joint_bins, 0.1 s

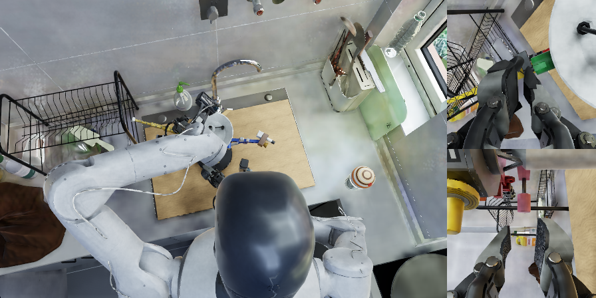R joints -56 -64 9 -110 29 -1 -38, 355 129 145, 74 67 0, 0 1 -100, 25. L joints -60 -62 39 -115 -10 39 -71, 447 197 304, 53 36 -77, -41 -69 -60, 0. Camera 50 48 1243, 32 1 -95, 1 -100 -1

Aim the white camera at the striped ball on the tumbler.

128 128 128 128 128 128 128 53 127 127 130 128 126 127 130 0
